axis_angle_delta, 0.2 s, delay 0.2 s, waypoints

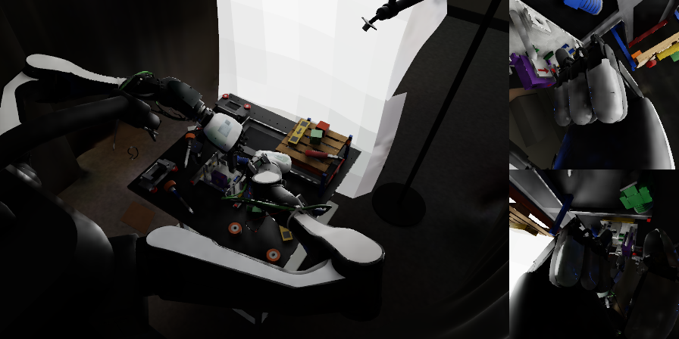R 351 -111 85, -17 58 -79, -98 -20 6, 46, tips 36 106 71, 37 36 77, 23 74 6, 39 72 -7, 54 70 -19. L 402 51 48, -58 -9 -81, 29 -95 -9, 80, tips 31 -126 77, 34 -21 81, 19 -74 13, 34 -73 -1, 49 -73 -14. Camera -164 -429 899, 55 34 -77, 53 -85 0

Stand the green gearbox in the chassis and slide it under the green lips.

right position: -0.2 -0.5 -2.2; rotation: -0.76 -0.41 0.51 16.4; gripper: 5.2; thumb: 0.0 -0.1 0.0; index: 0.0 0.1 0.0
left position: 0.0 0.0 0.0; rotation: -0.63 -0.20 0.75 0.5; gripper: 8.5; thumb: 0.0 0.1 0.0; index: 0.0 -0.1 0.0
